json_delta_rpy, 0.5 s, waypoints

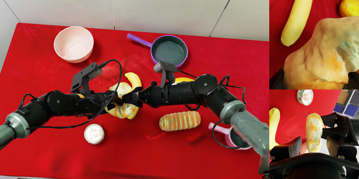R 295 7 203, 5 80 -60, -29 59 76, 57. L 279 71 167, 22 -60 -77, 21 -74 64, 60. Camera 73 -12 863, 35 2 -93, 7 -100 0

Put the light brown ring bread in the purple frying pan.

{"right": {"position": {"x": 1.9, "y": 2.1, "z": 0.0}, "rotation": {"roll": 0.5, "pitch": 0.2, "yaw": 0.8}, "grip": 0.39}, "left": {"position": {"x": -0.2, "y": -0.3, "z": 0.1}, "rotation": {"roll": 0.2, "pitch": 0.0, "yaw": -0.3}, "grip": 0.55}}
